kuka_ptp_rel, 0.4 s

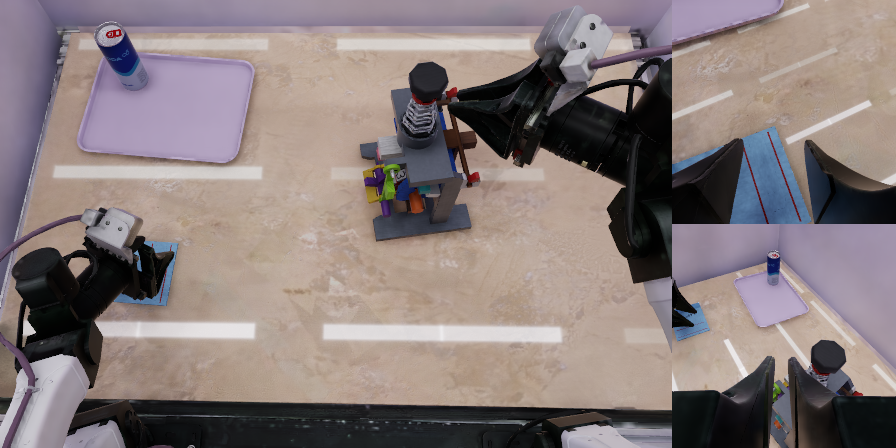R joints 10 73 83 -18 -48 -11, 337 -125 410, 53 84 -8, 85 -53 8, 11. L joints 17 58 16 12 37 20, 288 296 82, 84 -36 -41, -40 -91 -1, 48. Camera 1 -10 907, 37 3 -93, 2 -100 -2

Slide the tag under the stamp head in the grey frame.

R: PTP_REL {A1 -2.35, A2 10.84, A3 9.13, A4 -2.26, A5 -9.67, A6 -3.16}
R: GRIP(2.7)
L: PTP_REL {A1 10.23, A2 -7.59, A3 0.29, A4 -10.81, A5 2.69, A6 4.16}
L: GRIP(37.1)
